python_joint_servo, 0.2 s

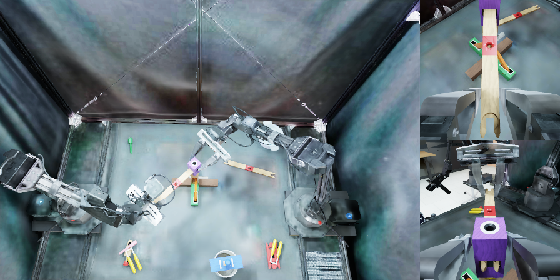R joints -41 19 5 78 80 -111, 127 4 236, -69 68 -25, 70 71 0, 36. L joints -21 -14 28 44 65 -83, 3 126 216, 48 -46 -75, -70 -71 -2, 21. Camera -253 -18 1228, 43 -3 -90, 1 -100 3
right.servo_j([-0.710, 0.325, 0.092, 1.356, 1.394, -1.944])
right.gripper.move(0.036)
left.servo_j([-0.371, -0.252, 0.496, 0.766, 1.128, -1.448])
left.gripper.move(0.021)

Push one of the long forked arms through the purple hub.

right.gripper.move(0.033)
left.servo_j([-0.342, -0.229, 0.485, 0.768, 1.106, -1.430])
left.gripper.move(0.000)
